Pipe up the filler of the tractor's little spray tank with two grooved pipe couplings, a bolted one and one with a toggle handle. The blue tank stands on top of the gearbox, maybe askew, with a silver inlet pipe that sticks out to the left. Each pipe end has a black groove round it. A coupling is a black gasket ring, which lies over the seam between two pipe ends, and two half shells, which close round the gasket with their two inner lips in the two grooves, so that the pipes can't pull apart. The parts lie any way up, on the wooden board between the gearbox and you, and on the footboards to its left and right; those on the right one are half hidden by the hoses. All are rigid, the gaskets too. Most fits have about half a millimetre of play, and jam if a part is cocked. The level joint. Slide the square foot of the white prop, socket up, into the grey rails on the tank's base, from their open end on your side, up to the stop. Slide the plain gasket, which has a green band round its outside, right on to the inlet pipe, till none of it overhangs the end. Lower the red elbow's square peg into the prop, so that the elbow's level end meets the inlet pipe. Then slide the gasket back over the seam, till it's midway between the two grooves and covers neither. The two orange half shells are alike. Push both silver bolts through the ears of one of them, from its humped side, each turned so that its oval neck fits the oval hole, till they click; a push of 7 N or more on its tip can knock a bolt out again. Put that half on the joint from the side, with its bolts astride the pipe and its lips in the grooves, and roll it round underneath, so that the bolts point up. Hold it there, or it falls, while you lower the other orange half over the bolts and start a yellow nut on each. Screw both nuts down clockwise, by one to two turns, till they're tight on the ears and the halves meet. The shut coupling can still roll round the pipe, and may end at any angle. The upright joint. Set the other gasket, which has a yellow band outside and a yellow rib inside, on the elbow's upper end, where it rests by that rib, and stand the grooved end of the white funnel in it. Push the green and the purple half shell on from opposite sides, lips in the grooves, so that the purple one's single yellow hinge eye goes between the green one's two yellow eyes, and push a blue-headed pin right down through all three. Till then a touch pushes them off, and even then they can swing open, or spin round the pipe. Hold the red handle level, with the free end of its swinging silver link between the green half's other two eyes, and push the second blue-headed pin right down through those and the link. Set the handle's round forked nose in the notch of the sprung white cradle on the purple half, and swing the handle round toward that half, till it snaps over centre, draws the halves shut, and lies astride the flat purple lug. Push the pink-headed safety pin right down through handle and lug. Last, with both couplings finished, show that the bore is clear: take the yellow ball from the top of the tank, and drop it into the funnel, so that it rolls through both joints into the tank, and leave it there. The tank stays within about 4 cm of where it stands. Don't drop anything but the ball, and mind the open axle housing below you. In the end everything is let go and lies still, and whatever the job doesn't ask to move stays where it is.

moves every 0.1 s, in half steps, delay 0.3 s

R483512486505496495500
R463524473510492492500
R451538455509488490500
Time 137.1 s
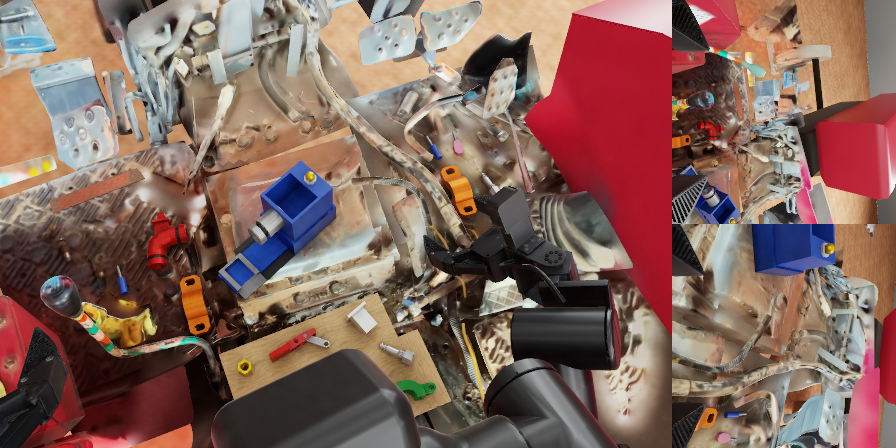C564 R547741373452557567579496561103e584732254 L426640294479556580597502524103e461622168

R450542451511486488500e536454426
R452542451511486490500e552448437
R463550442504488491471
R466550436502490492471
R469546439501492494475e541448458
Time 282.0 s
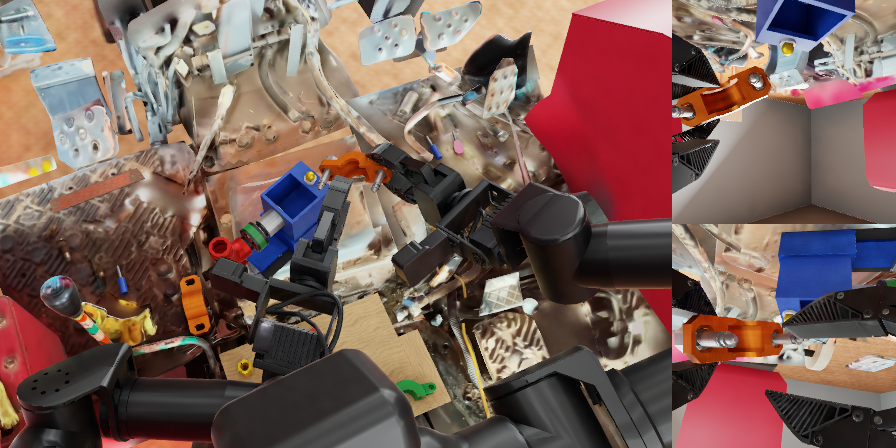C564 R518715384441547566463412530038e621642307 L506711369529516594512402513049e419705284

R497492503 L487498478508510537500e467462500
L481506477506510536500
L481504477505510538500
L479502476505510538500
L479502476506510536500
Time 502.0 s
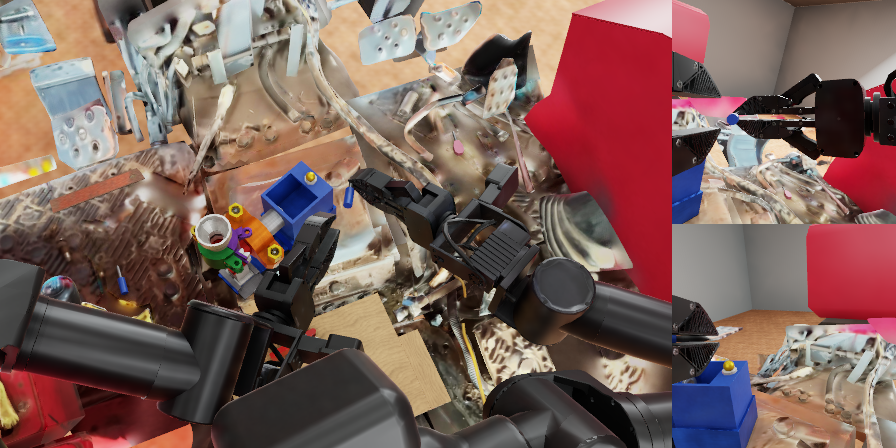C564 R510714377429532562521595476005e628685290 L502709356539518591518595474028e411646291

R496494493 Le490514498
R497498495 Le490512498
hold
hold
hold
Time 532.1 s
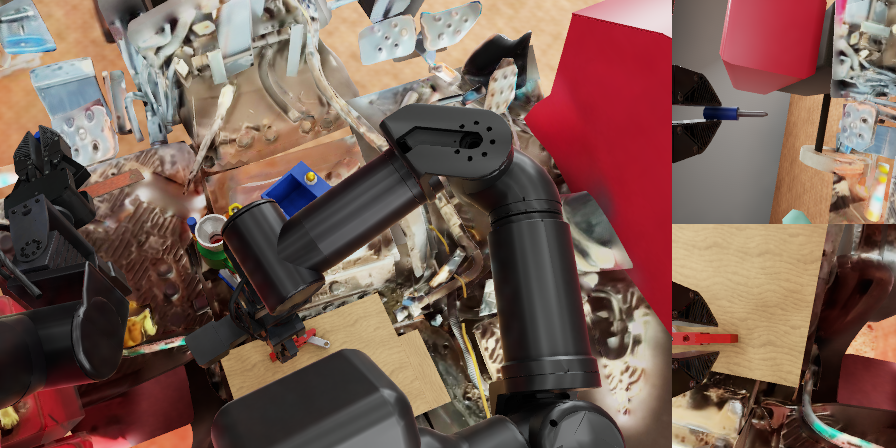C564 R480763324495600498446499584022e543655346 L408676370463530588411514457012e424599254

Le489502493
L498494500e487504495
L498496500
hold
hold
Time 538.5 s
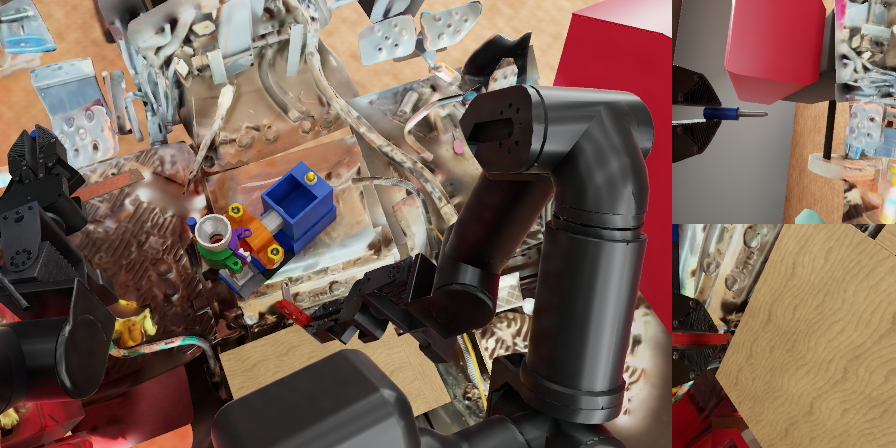C564 R494754331440580506469484406010e560622335 L407674369465527590408511461012e422599252

R509474531525472498491
R509472529524472495491
R511472530523472491491
R507470529523470491491e511468470
R505470530523470489491e517470471
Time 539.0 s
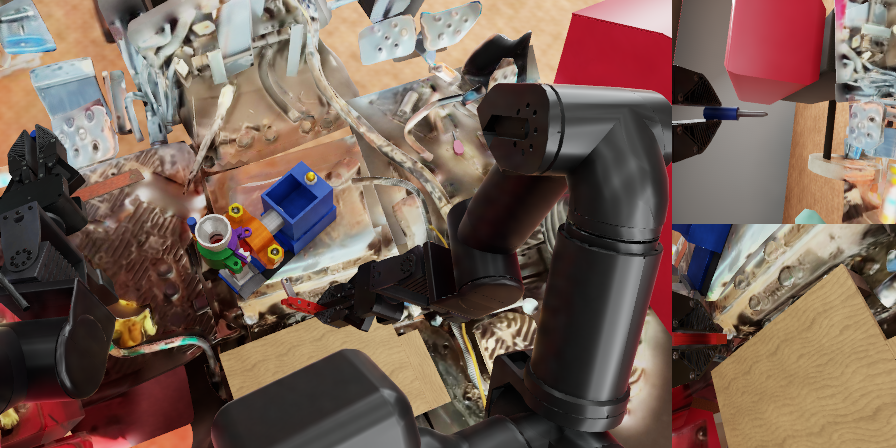C564 R498749336441580507496505400010e561616330 L407674369465527590408511461012e422599252

R496466532523470491491
R493464529521468489491
R497468530518470484491
R493468529518470484491e507478473
R489466530518468484491e519484480
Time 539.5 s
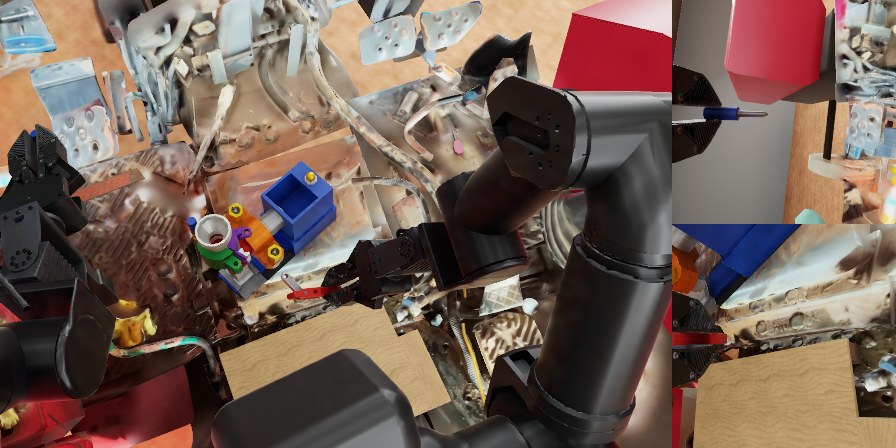C564 R500743343448585506525522406010e561608323 L407674369465527590408511461012e422599252

R479464526514470485491
R477466525512470482491
R478470523513468480491e490492489
R475470525511468478491e500500500
R467470519507470481491
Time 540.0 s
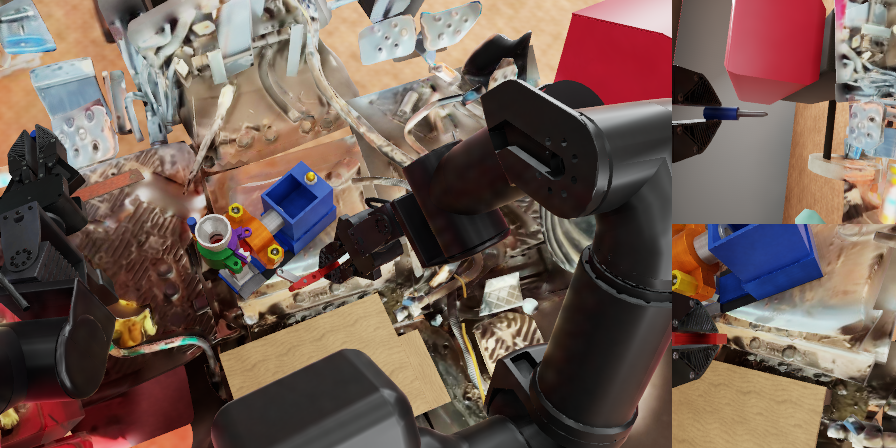C564 R499736349462592505554526420010e558603317 L407674369465527590408511461012e422599252

R463474518507468481491
R464480514505468479491
R460482511503470478491e482520524
R472490506501480488491e510524533
R466492498499486494491
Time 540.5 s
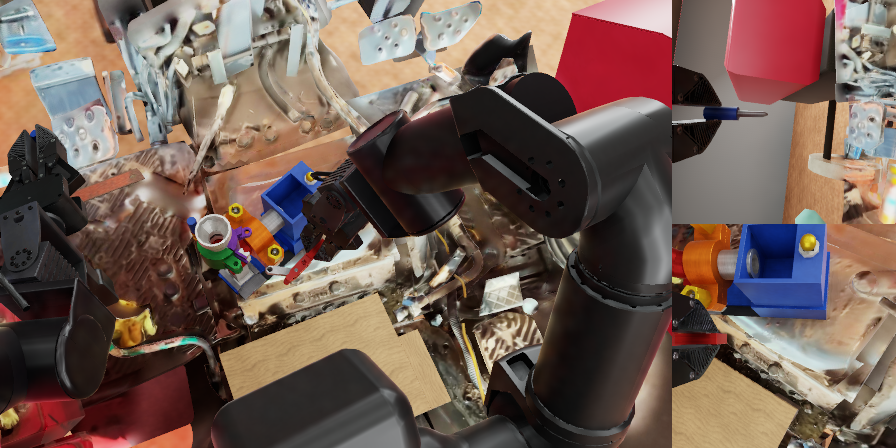C564 R494730354481598503579517441010e553603316 L407674369465527590408511461012e422599252

R474494498498484489491
R471492501500482490491e493524527
R479496503500486492491e507528532
R481498495497494497491
R484498496499494498491
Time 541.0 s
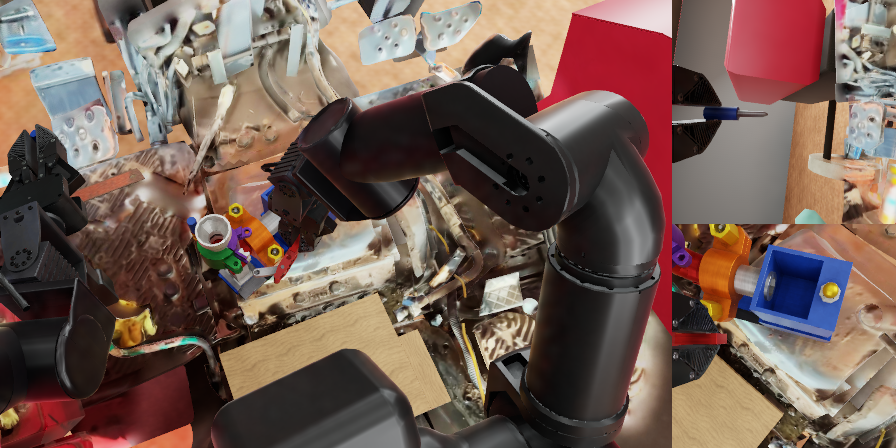C564 R489727356494600503589507455010e549606320 L407674369465527590408511461012e422599252

R486498499499492496491e504518519
R483498496497492495491e504524526
R479500495497492497491
R482498498499492496491
R490498498
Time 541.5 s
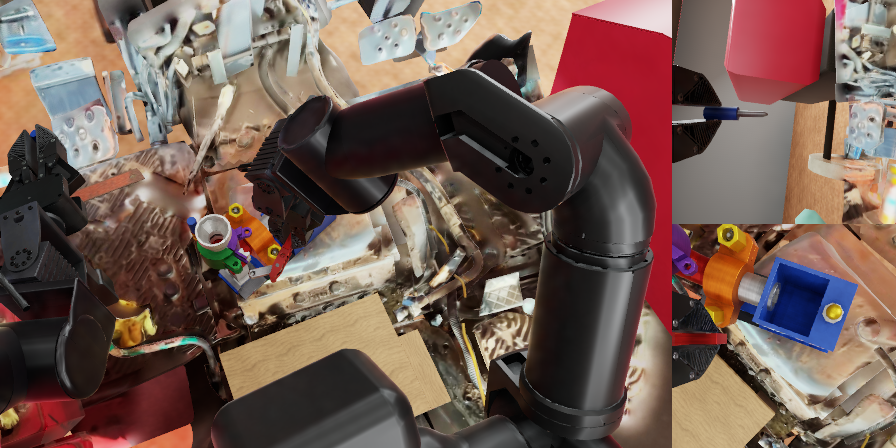C564 R486727356498600501592502460010e549610325 L407674369465527590408511461012e422599252

R495500497e508510510
R497500497e512510511
R496500493
R498500493
hold
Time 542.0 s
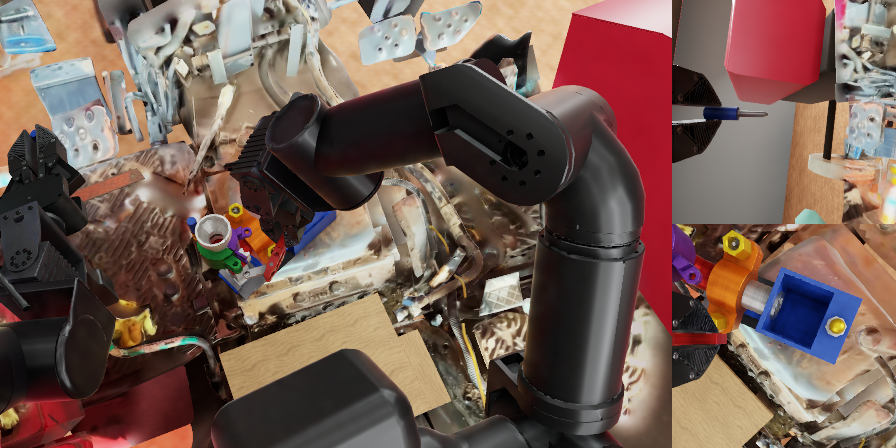C564 R484727356500600501593500463010e549613327 L407674369465527590408511461012e422599252

hold
hold
hold
hold
hold
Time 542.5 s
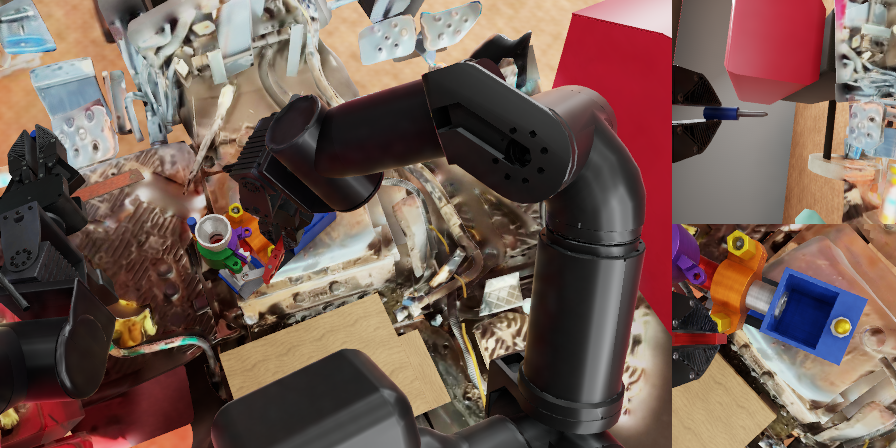C564 R483727356500600500593500464010e549613328 L407674369465527590408511461012e422599252

R499500504
R499500506
R496500509502502500491
R495498511e509514513
R494498509e512518517
R491500504
R493500504
